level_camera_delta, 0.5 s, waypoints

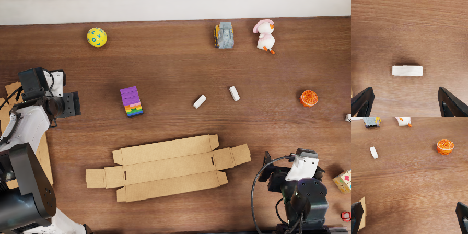R 291 779 190, 8 47 88, 99 4 -12, 100. L -333 831 370, -6 87 48, 99 1 11, 71. Camera 896, 0 93 37, 100 0 0

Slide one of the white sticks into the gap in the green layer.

L498508506502501499499
